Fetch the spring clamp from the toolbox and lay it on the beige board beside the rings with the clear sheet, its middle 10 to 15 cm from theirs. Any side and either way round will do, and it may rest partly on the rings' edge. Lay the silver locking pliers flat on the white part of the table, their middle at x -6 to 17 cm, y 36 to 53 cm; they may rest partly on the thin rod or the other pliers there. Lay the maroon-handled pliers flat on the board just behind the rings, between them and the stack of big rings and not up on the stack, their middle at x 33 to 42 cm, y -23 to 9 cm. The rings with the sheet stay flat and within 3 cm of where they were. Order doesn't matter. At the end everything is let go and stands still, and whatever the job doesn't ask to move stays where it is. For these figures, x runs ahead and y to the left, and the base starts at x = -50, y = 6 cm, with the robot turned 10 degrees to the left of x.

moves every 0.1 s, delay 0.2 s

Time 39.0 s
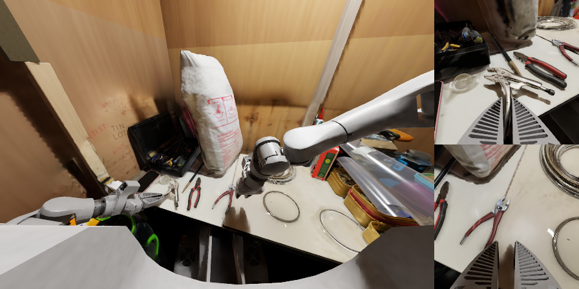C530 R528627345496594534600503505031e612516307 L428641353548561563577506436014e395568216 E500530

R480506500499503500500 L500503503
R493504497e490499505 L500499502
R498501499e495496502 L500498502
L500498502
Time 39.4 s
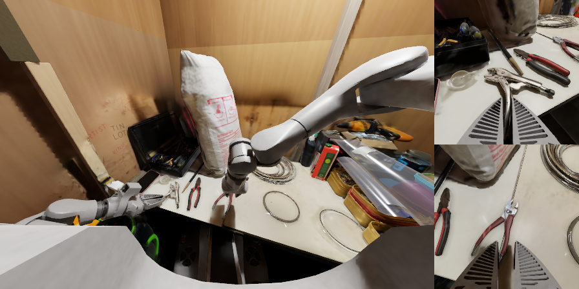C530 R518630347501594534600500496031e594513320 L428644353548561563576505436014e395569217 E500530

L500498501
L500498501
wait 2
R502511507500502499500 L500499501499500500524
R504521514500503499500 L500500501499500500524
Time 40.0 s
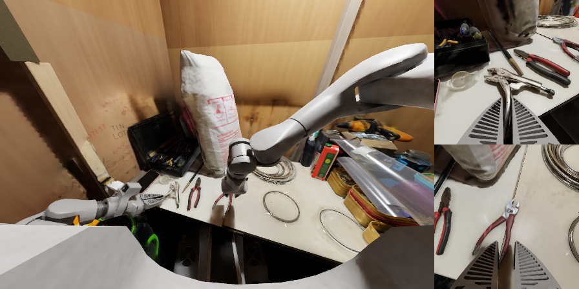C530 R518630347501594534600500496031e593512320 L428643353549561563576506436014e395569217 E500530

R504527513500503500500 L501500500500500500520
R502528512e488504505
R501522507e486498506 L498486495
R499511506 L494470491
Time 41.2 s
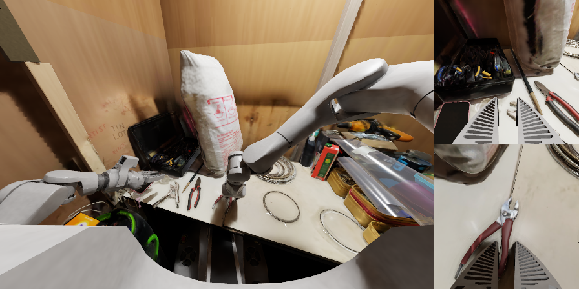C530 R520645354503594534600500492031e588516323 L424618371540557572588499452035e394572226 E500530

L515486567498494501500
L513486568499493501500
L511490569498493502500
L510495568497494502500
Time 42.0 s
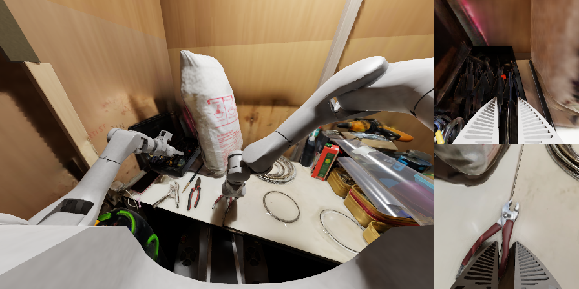C530 R519644355503594534600500493031e587515323 L438617422525566571594500466035e402572282 E500530

L498499501e497496501
L499502500e496496500
L498501500
L498500501
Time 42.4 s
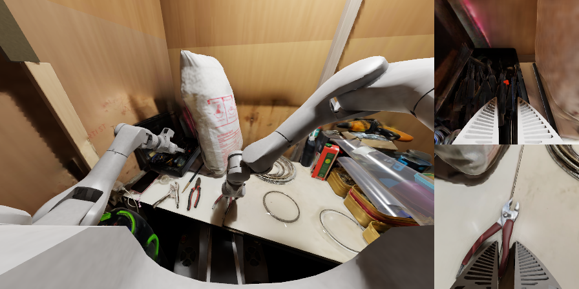C530 R519644354503594534600500493031e587515323 L438616426524567571595500468035e404569288 E500530

hold
hold
hold
hold
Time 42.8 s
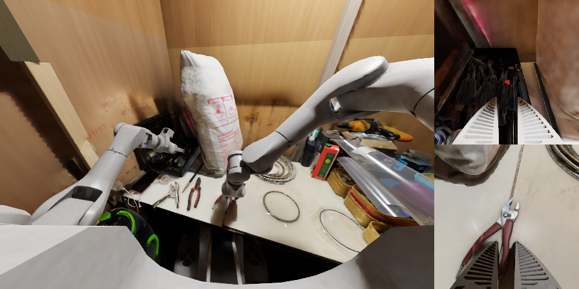C530 R519644354503594534600500493031e587515323 L437616427523567571595500468035e404568288 E500530

hold
hold
R500501500500500500469 L499506507500506500540
R500500500500500500469 L497511515500511499540
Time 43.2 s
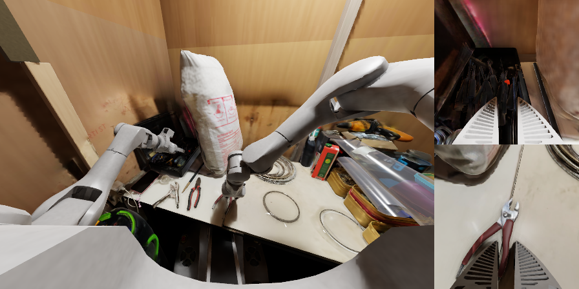C530 R519644354503594534600500493031e587515323 L437616427523567571595500468035e403567289 E500530

R500500500500500500486 L489513525501516500529
R500500500500500500486 L486514532501520501512
R500500500500500500486 L488511533502513501506
L495511532502507501500
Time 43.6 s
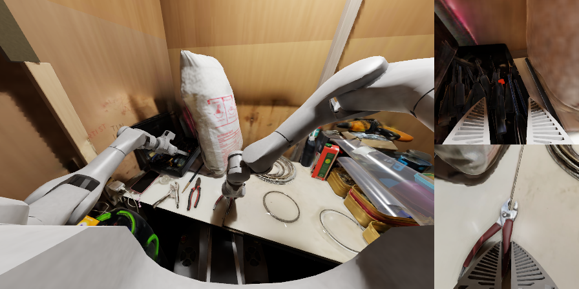C530 R519644354503594534600500493015e587515323 L439624432538567564586499450079e402558295 E500530

L508509521501504499500
L510503515
L509505509
L508506507
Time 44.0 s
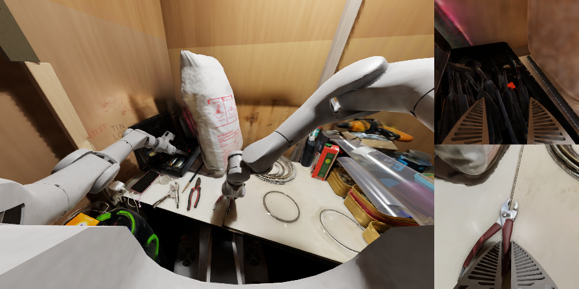C530 R519644354503594534600500493015e587515323 L437630441543567561581500442082e409548308 E500530

L506503503
L504499501e501500501
L502500500
L503503498
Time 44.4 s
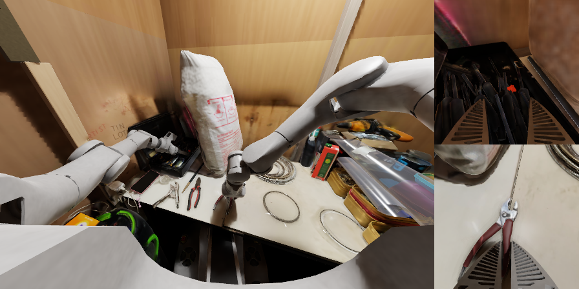C530 R519644354503594534600500493015e587515323 L439631444544566561581500442082e415544313 E500530

L502502498
L502501499
L500502498
hold
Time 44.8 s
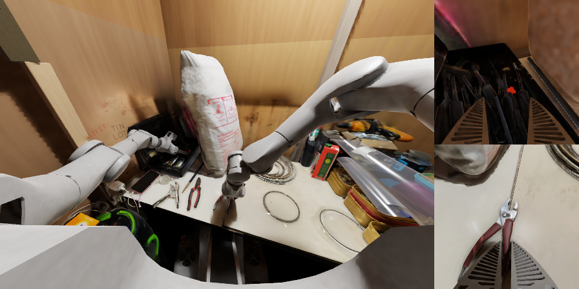C530 R519644354503594534600500493015e587515323 L439631444544566561581500441082e415544313 E500530

hold
hold
hold
R502486501 L500500500500500500460
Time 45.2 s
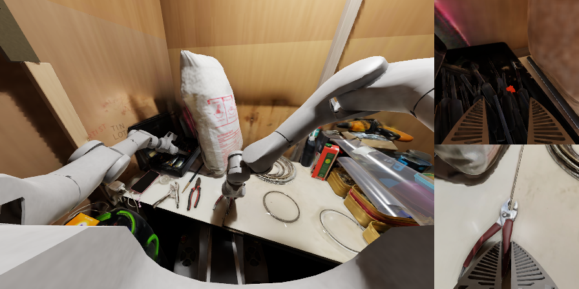C530 R519644354503594534600500493015e587514323 L439632444544566560581500441082e415544313 E500530

R504472501500499500490 L500500500500499500460
R521463505500489500490 L500500500500499500460
R537463508500479500490 L500501500500500500460
R546474511501476500490 L500500501500500500460
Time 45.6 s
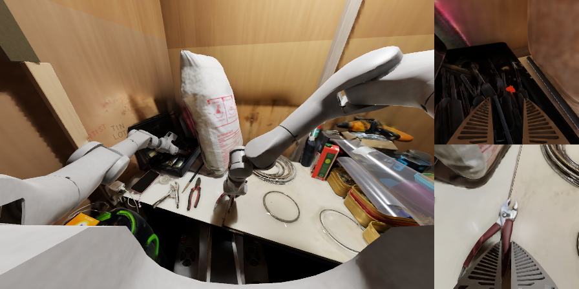C530 R522638354502594534600499496015e591510320 L440631444544566561581500441059e414545313 E500530

R544483513501475501490 L500500501500500500460
R551491511501474501490
R559492515501473501490e545499451
R562493515501474500490e542511452 L499485497
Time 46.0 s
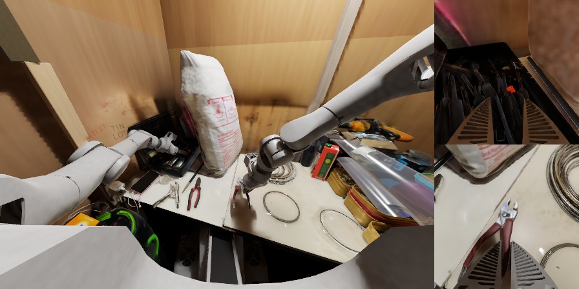C530 R540632356490594532595500532015e609496305 L439631444544566561581500442059e414545312 E500530

R567497513500475500490 L497471495
R565497511500475500490 L492469488501495499490
R540495511501486500490e517518476 L492479483501493499490
R538495512501486500490e515525478 L489482469500490500490
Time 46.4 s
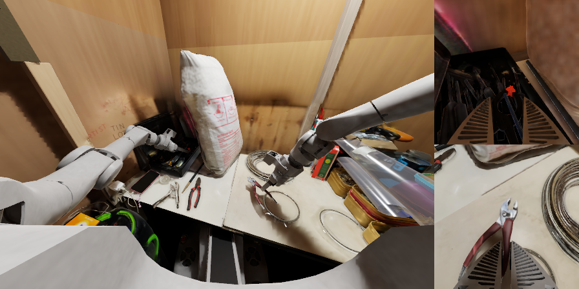C530 R565631359477594524574501567015e624498289 L439623443543566562582500443059e409548308 E500530

R552500507500478501490 L488482454502486499490
R566502508500476500490 L489489440503485499490
R563497514501474500490 L497507429502495498490
R564499512500473500490e501535507 L506515427501506498490
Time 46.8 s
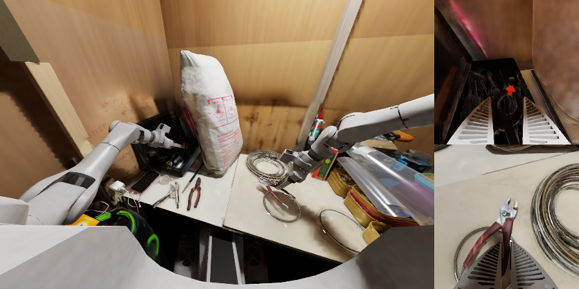C530 R581631362472594518555501584015e629504281 L434611435535562571590501456059e400558292 E500530

R559503508500473499490e498543515 L516515433501509499490
R557513498498475500490 L526513439502508499490
R544524496498484500490 L541514446501508498490
R535534500499493499490 L549515452500508498490
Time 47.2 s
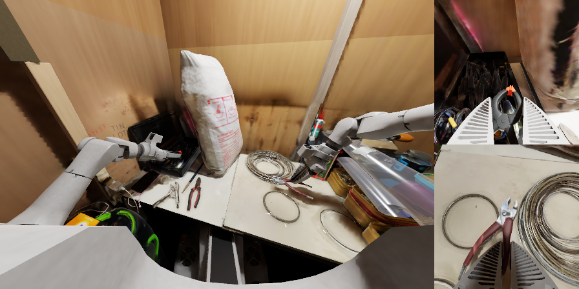C530 R607628369466594506514499599015e628516285 L436612406536558573589501455059e393571264 E500530

R521532497498498499490 L551511459500507499490
R509525496 L550508463501507499490
R503517499 L543508469500506499490
R502513501 L533506475500504499490
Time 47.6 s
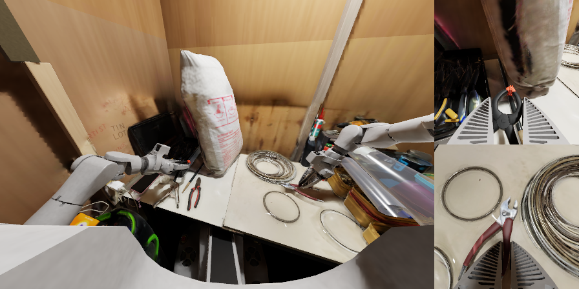C530 R620638369466594501503500600015e624529293 L455616388544556570584501446059e395576250 E500530

R500507500 L516503488
R499502500 L505502496
R499499502
R500499502
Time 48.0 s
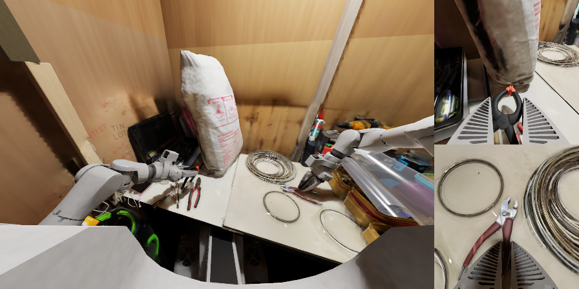C530 R620643368466594500503501600015e622533295 L466618380549556567581499442059e397578246 E500530

R499499502
R499499502
R499499502
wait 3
R500500500500500500519 L513502495
R500500500500500500519 L526504489
R500500500500500500516 L542507481500502500490
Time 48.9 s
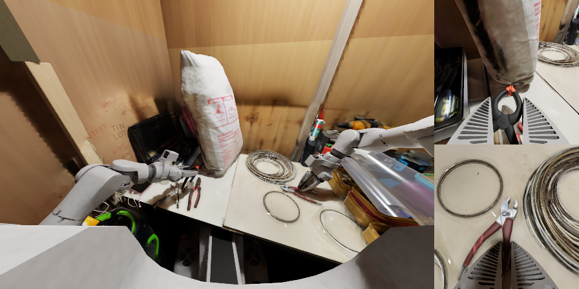C530 R620643369466594501503500600015e622533295 L466618380548556567581500442059e397579245 E500530

L549509478
R505485499 L555509478499502500490
R509471497 L557508481
R508467491500507500500 L557504489499501500490
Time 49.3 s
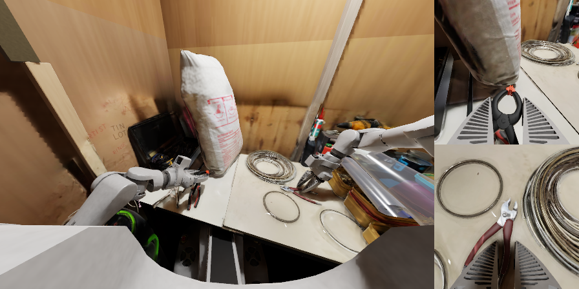C530 R620642369466594501503500600031e623532294 L484622372549556567580500440059e403584245 E500530

R504469486501513501500 L558503493e529517525
R497464485502517503500 L559501501500501501490e534516532
R495463484503519503500 L559503504499501501490
R493465486503518503500 L558501509499500501490
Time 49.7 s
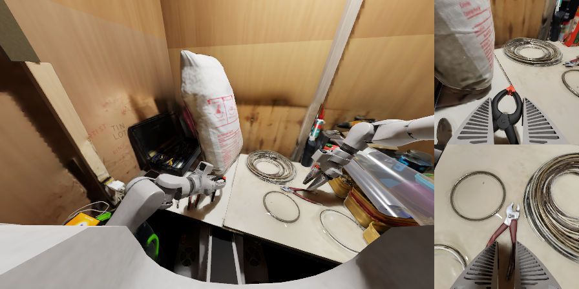C530 R622631363465594503514502599031e628522284 L508626367549558565579500439058e415592252 E500530

R491466492504516504500 L559501510
R493477500503509502500 L560501510499500500490
R493485509504503502500e499513490 L560502509498499501490
R499497502e499509497 L561504509
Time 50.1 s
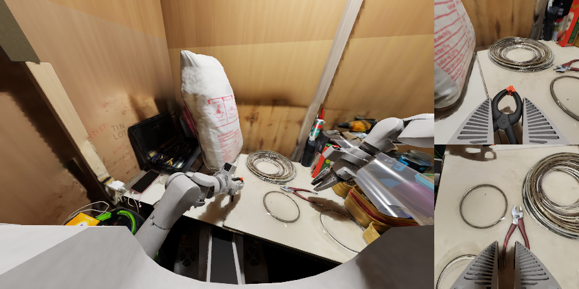C530 R621622354465593510534502594031e634520265 L529628369549560563579501439058e431597263 E500530

L562505508498500500490e546492527
L549512508497500501490e534490524
L537518508497501502490
L523518505
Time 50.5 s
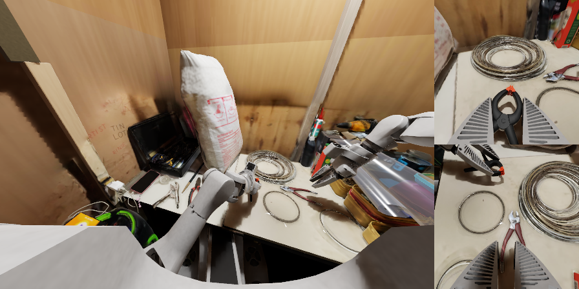C530 R619618356463592515537500593031e633523262 L553632371547563562580501440058e451596273 E500530

L513513504499500501490
L506510504
L506508502499500500490
L503505502
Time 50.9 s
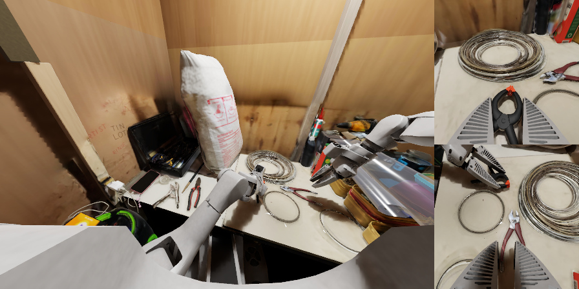C530 R620618356464592515537500593031e633523262 L563639373546566560579500439058e458594278 E500530

L502501501
hold
hold
hold
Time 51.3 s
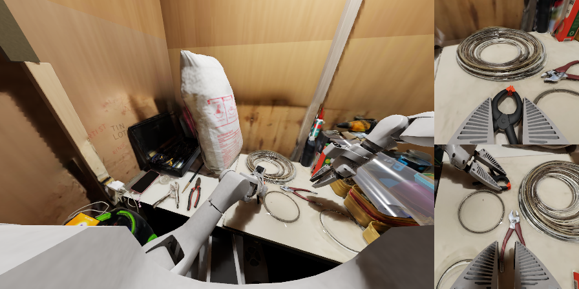C530 R620618356464592515537500593031e633523262 L564641374545566560579500439058e459593279 E500530

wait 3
L501500500500500500522
L500500500500500500522
L500500500500500500520
hold
hold
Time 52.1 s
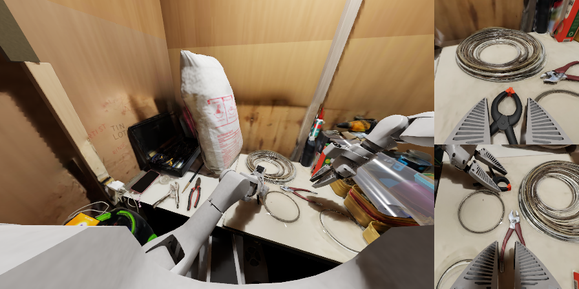C530 R620618356464592515537500593031e633523262 L564641374545566559579500439076e459593279 E500530

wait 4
L497490496501500499500
L494479493503500498500
L487472489505500496500
L481470488506500495500
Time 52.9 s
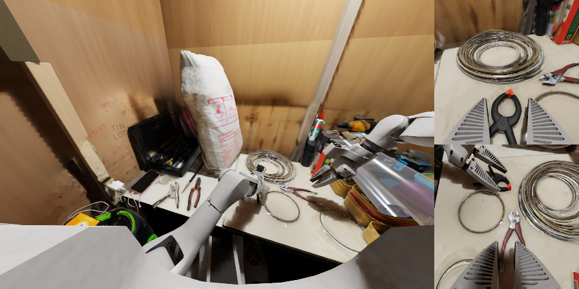C530 R620618356464592515537500593031e633523262 L564637374546565561579500439078e458594278 E500530

L476471488506500495500
L473473489506500495500
L476477491505500496500
L480481492505500496500e471501489
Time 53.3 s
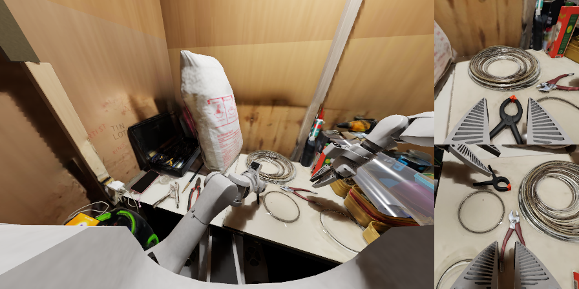C530 R620618356464592515537500593031e633523262 L558625371550557566579500439078e451597271 E500530

L489490495502500498500e481500495
L493499499
L498501499
hold
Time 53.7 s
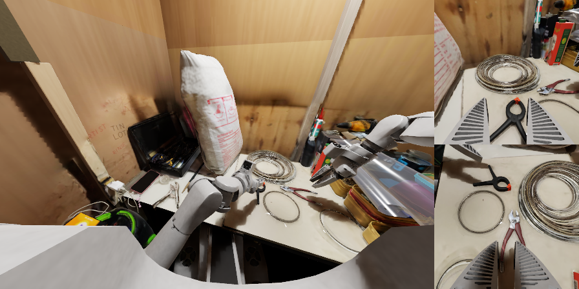C530 R620618356464592515537500593031e633523262 L551617368553550569579500439078e441598267 E500530

hold
hold
hold
hold
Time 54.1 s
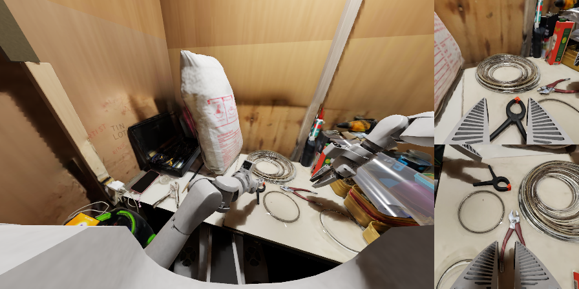C530 R620618356464592515537500593031e633523262 L550618368553550569579500439078e441598267 E500530

hold
hold
hold
hold
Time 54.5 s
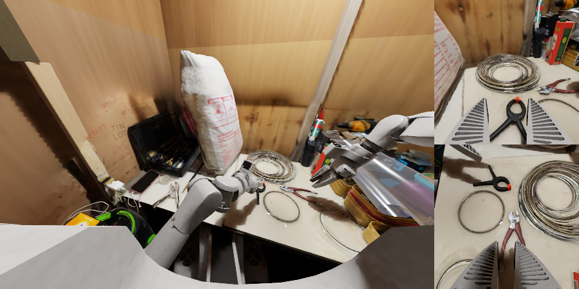C530 R620618356464592515537500593031e633523262 L550617368552550569579500439078e441598267 E500530

hold
hold
hold
hold
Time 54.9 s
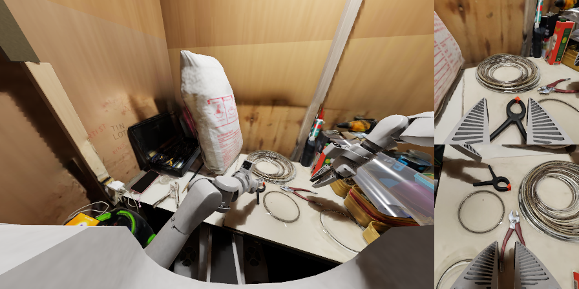C530 R620618356464592515537500593031e633523262 L550617368552550569579500439078e441598267 E500530

done
